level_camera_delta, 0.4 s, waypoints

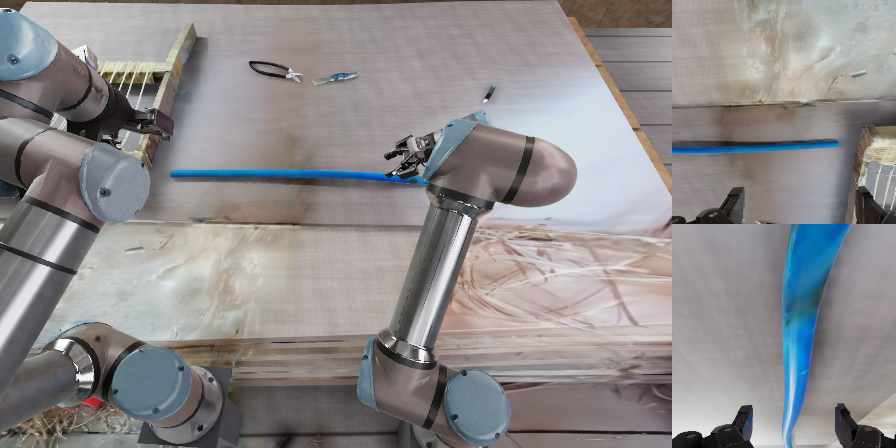R 182 964 849, -79 62 3, -4 0 -100, 69. L -336 537 539, 3 88 47, -100 0 6, 88. Camera 1063, 2 84 55, 100 -2 0

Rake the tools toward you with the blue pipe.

R499554495500499500501
